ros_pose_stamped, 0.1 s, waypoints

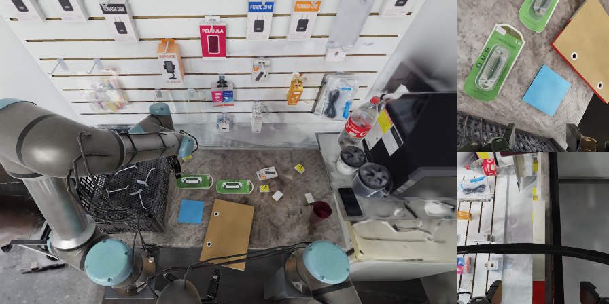R 31 15 7, 96 -28 0, 0 0 -100, 88. L 399 203 203, -37 -8 -92, -81 -45 37, 62. Camera -128 -32 1162, 55 0 -83, 0 -100 0
right_pose: {position: {x: 0.0310, y: 0.0146, z: 0.0070}, orientation: {x: -0.427, y: 0.565, z: -0.565, w: 0.424}}
right_gripper: {position: 0.0876}
left_pose: {position: {x: 0.3992, y: 0.2029, z: 0.2025}, orientation: {x: 0.841, y: -0.505, z: -0.143, w: 0.132}}
left_gripper: {position: 0.0622}

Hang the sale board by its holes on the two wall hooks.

right_pose: {position: {x: 0.0430, y: 0.0106, z: 0.0070}, orientation: {x: -0.428, y: 0.564, z: -0.564, w: 0.426}}
right_gripper: {position: 0.0476}
left_pose: {position: {x: 0.3989, y: 0.2035, z: 0.2033}, orientation: {x: 0.841, y: -0.504, z: -0.142, w: 0.133}}
left_gripper: {position: 0.0616}
